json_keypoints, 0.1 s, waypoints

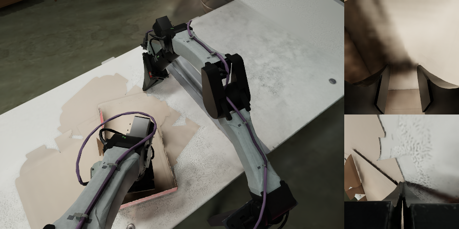R 540 -167 17, 26 62 -74, -10 -74 -66, 0. L 256 -8 20, 7 15 -99, 93 -37 1, 43. Camera 99 -1 685, 39 -25 -89, -54 -84 0
{"right": {"points": [508.7, -241.5, 105.6, 541.0, -159.6, 23.5, 539.0, -174.5, 10.3]}, "left": {"points": [247.2, -26.4, 138.1, 285.3, -19.6, 20.1, 226.6, 4.0, 19.5]}}

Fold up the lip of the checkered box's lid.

{"right": {"points": [517.6, -227.0, 110.1, 552.9, -145.8, 28.5, 550.9, -160.7, 15.3]}, "left": {"points": [245.0, -22.6, 131.7, 278.7, -12.0, 12.8, 220.0, 11.4, 15.1]}}
